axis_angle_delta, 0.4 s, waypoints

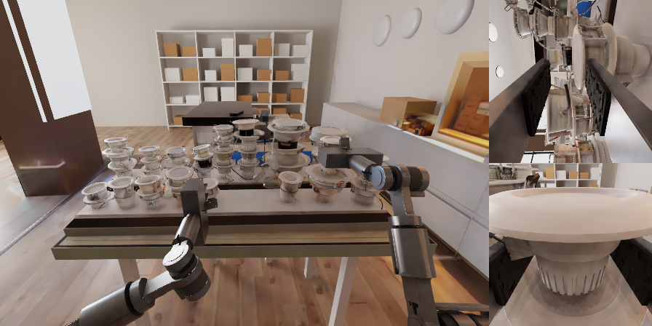R 849 -317 216, 100 0 -10, 0 -100 -1, 57. L 725 139 111, 100 0 -6, -6 -5 -100, 26. Base. Camera 47 3 487, 93 0 -38, 0 -100 -1

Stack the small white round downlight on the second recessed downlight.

right position: 0.0 0.0 -0.7; rotation: 0.15 -0.78 0.60 0.5; gripper: 7.9
left position: 2.7 0.4 -2.2; rotation: -0.03 -1.00 0.02 6.1; gripper: 2.6
base: 0.0 0.0 0.0
